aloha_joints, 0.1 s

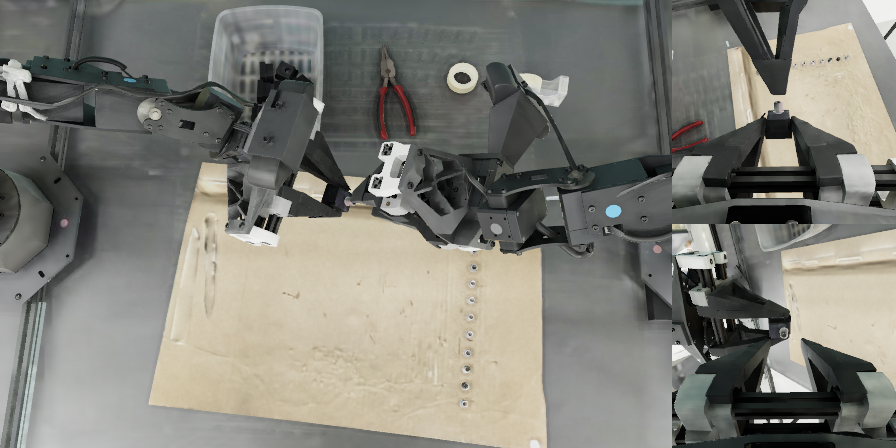R joints 8 -9 29 -40 29 142, -5 -26 223, 20 74 -65, -16 -63 -76, 27. L joints 8 -5 30 -46 24 60, 4 15 194, -19 -74 -65, -97 25 0, 23. Camera -168 -18 788, 24 5 -97, 4 -100 -4
[0.148, -0.080, 0.531, -0.811, 0.418, 1.039, 0.36, 0.143, -0.159, 0.507, -0.697, 0.501, 2.479, 0.42]

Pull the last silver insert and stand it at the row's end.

[0.148, -0.080, 0.531, -0.812, 0.417, 1.039, 0.00, 0.146, -0.157, 0.506, -0.704, 0.497, 2.484, 0.43]
